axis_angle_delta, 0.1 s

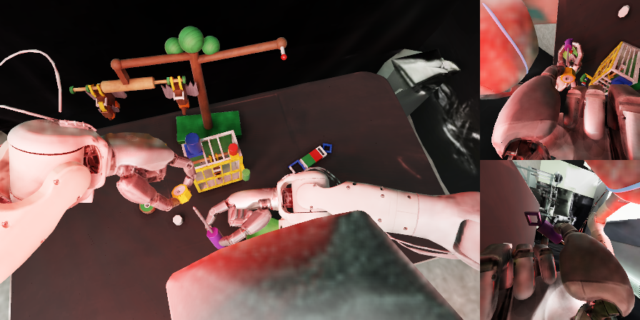R 276 60 149, -57 80 -17, -74 -42 52, 22, tips -42 -82 196, -40 -112 197, -23 -78 100, -3 -80 92, 15 -86 82. L 352 102 284, -46 -21 -86, 77 -58 -27, 27, tips -43 83 194, -42 120 196, -19 78 98, 0 79 93, 19 85 82. Camera 190 34 806, 35 -10 -93, -27 -96 0

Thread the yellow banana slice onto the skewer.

right position: 0.0 0.0 0.0; gripper: 0.0; thumb: 0.0 0.1 0.0; index: 0.0 0.0 0.0
left position: -0.7 -0.5 -1.0; rotation: -0.72 0.31 -0.62 0.4; gripper: 0.0; thumb: 0.0 0.0 0.0
